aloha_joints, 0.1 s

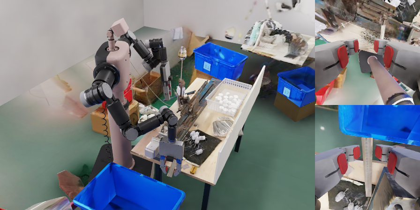R joints -63 81 -124 85 22 -103 -45, 417 -410 -1, 0 0 -100, -97 24 0, 40. L joints -133 -107 147 -113 -36 133 -80, 358 144 210, 14 -15 -98, -15 -98 13, 54. Camera 457 -1623 1346, -8 82 -56, 99 10 0
[-2.330, -1.873, 2.571, -1.976, -0.622, 2.320, -1.404, 0.51, -1.091, 1.412, -2.156, 1.484, 0.384, -1.802, -0.788, 0.38]

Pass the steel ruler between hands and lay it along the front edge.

[-2.330, -1.873, 2.571, -1.976, -0.622, 2.320, -1.404, 0.52, -1.089, 1.412, -2.155, 1.489, 0.385, -1.809, -0.787, 0.48]
